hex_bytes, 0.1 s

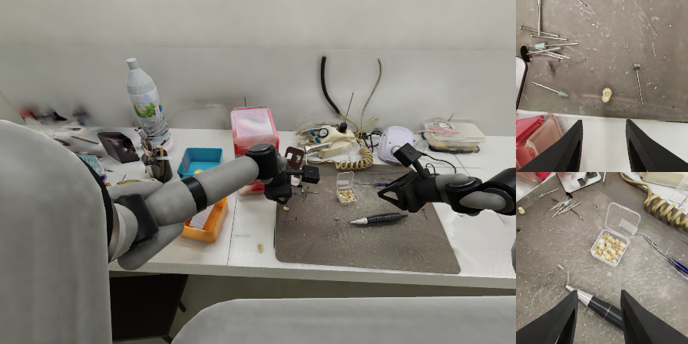R 327 506 422, -43 71 55, 79 0 62, 35. L 68 580 465, 25 97 9, -6 10 -99, 35. Base. Camera 647, 0 72 70, 100 1 0

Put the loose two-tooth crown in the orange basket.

8008008008008008009A27FF7EB8427F67F785FAB5800800800
